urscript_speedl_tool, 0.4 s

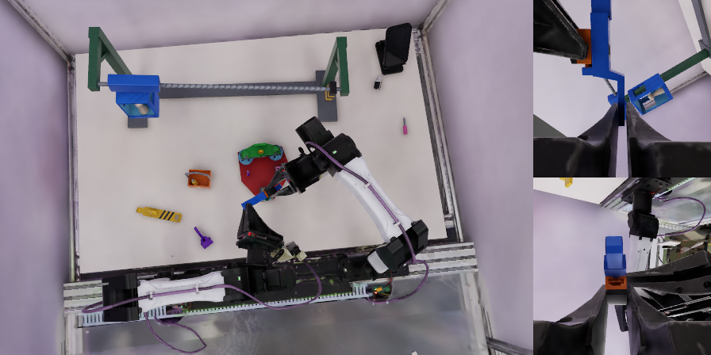R 23 1121 182, -61 73 -29, 51 8 -86, 18. L -32 1122 134, 7 26 96, -51 84 -19, 6. Camera 1391, 1 98 19, 100 -1 0

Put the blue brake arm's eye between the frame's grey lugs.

speedl(in_tool([-0.050, 0.016, -0.007, -0.07, -0.26, -0.02]), a=5) # right
rq_move(255) # right
speedl(in_tool([0.044, 0.021, 0.007, -0.10, 0.21, 0.05]), a=5) # left
rq_move(255) # left
